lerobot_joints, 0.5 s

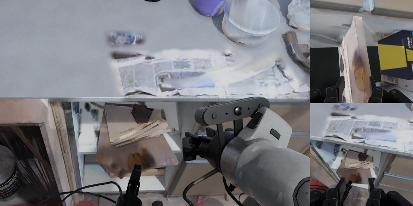R joints 53 -23 32 -58 -32 58 49, 80 -202 56, 65 14 -74, 21 -98 0, 43. L joints 2 -55 -79 -126 15 142 7, 163 -110 -362, 90 -24 -37, -36 9 -93, 46. Camera -250 -2 696, 53 -15 -83, -8 -99 13
{"right_j1.pos": 53.5, "right_j2.pos": -23.0, "right_j3.pos": 31.8, "right_j4.pos": -58.2, "right_j5.pos": -32.4, "right_j6.pos": 57.6, "right_j7.pos": 48.9, "right_grip.pos": 48, "left_j1.pos": 1.7, "left_j2.pos": -55.5, "left_j3.pos": -78.7, "left_j4.pos": -125.6, "left_j5.pos": 15.0, "left_j6.pos": 142.4, "left_j7.pos": 7.4, "left_grip.pos": 52}

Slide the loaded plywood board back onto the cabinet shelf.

{"right_j1.pos": 53.5, "right_j2.pos": -23.0, "right_j3.pos": 31.8, "right_j4.pos": -58.2, "right_j5.pos": -32.4, "right_j6.pos": 57.6, "right_j7.pos": 48.9, "right_grip.pos": 48, "left_j1.pos": 8.3, "left_j2.pos": -52.2, "left_j3.pos": -79.7, "left_j4.pos": -123.2, "left_j5.pos": 14.9, "left_j6.pos": 144.5, "left_j7.pos": 10.5, "left_grip.pos": 52}
